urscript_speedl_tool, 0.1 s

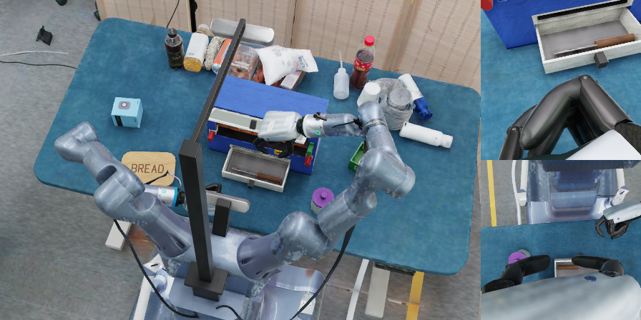R 87 1414 816, -10 96 -27, -95 -1 31, 26, tips -2 95 116, -15 118 145, -20 78 90, -37 80 83, -54 81 72. L -72 1718 858, 34 68 65, 86 5 -50, 24, tips -1 96 120, 19 117 149, 19 79 82, 36 83 73, 54 83 67. Camera 1787, 0 87 49, 100 0 0

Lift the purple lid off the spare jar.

speedl(in_tool([-0.008, -0.090, 0.074, -0.01, -0.43, 0.08]), a=5) # right
rq_move(173) # right
set_thumb([0.000, 0.000, 0.000]) # right
set_index([-0.001, 0.009, 0.003]) # right
set_middle([0.000, 0.000, 0.000]) # right
set_ring([0.000, 0.000, 0.000]) # right
set_little([0.000, 0.000, 0.000]) # right
speedl(in_tool([0.000, 0.000, 0.000, 0.00, 0.00, 0.00]), a=5) # left
rq_move(184) # left
set_thumb([0.002, -0.004, 0.009]) # left
set_index([0.000, 0.000, 0.000]) # left
set_middle([0.000, 0.000, 0.000]) # left
set_ring([0.000, 0.000, 0.000]) # left
set_little([0.000, 0.000, 0.000]) # left
